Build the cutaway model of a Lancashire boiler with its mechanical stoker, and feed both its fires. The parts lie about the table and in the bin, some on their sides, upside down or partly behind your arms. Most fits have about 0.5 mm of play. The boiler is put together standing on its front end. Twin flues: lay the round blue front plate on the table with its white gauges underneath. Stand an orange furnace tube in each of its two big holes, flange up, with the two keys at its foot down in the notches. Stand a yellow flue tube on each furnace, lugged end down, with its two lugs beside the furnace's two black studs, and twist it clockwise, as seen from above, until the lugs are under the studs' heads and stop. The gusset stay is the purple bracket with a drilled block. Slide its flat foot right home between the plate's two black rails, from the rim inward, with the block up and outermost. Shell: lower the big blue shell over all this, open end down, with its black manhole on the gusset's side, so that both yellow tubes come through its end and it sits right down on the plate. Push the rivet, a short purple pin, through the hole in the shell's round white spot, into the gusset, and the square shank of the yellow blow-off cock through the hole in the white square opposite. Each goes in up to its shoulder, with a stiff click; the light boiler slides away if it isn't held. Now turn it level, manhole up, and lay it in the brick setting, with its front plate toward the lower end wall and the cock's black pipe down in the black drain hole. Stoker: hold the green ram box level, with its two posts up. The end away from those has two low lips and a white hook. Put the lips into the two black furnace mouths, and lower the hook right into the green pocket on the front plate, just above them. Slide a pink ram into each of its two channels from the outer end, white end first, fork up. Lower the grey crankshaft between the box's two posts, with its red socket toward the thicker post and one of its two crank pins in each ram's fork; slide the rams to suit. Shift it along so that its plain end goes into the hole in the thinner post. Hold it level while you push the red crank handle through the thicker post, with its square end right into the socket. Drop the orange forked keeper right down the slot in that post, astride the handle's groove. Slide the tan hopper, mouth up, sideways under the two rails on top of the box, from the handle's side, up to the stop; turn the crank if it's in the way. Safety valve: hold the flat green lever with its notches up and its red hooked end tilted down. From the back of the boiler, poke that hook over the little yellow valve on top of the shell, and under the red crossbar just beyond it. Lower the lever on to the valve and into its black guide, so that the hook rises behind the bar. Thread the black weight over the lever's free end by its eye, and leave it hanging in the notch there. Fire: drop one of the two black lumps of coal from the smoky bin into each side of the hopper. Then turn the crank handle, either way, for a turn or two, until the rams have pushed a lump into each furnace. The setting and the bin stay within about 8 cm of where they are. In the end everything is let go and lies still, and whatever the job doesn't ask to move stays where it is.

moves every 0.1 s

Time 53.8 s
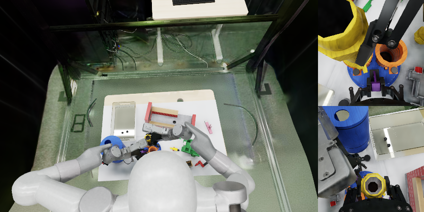C564 R480769321429570510514500599044e587739264 L472797308554580525542500409018e382697258

R501501501500515500490
R501501501499515500490
R501501501499515500490
R501501500500515500490
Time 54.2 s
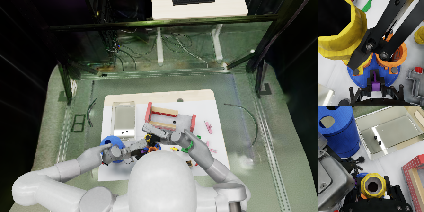C564 R480769321433570525535500594044e583743256 L472797308554580525542500409018e382697258

R501501500500509500490
R501501500500503500490
hold
hold
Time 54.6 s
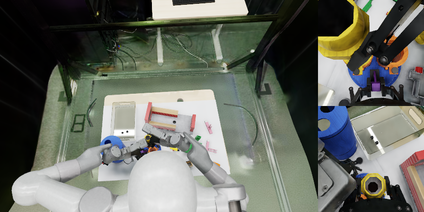C564 R481769321434570528539500592044e581745252 L472797309554580525542500409018e382697258

R501501500499501500514
R501501500499501500509
R501501500500500500507
hold
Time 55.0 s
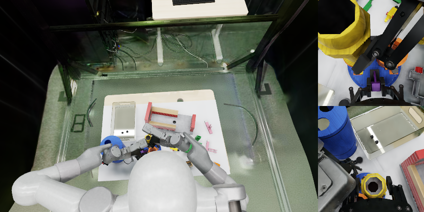C564 R481770321435570528540500592052e581745252 L472797309554580525542500409018e382697258

hold
hold
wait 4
L500500500500500500514
L500500500500500500511
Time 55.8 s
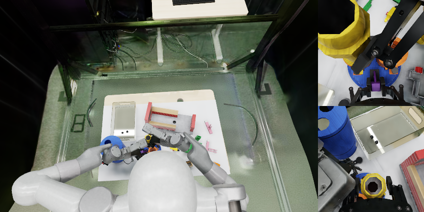C564 R481770321435570528540500592052e581745252 L472797308554580525542500409023e382697258

L500500500500500500509
hold
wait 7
R506493498 L495493499
R512486495 L491486496
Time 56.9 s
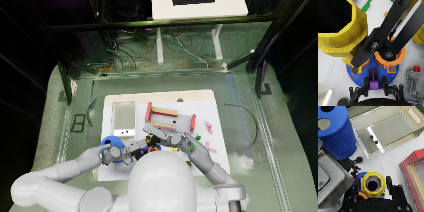C564 R482768321434570528539500592052e583745251 L471795307554580524542499409028e381696257

R519487495 L487482497
R522491497 L487481497
R530501501500498501500 L491488499
R536507504500496501500 L497496501
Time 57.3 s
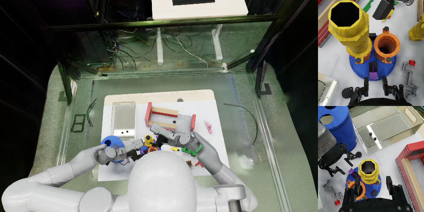C564 R492765320432569526537500593052e591741249 L467790306554580525542499409028e379692251

R544519503499495501500
R545525500499493502500
R546536492499490503500
R545541486499487504500
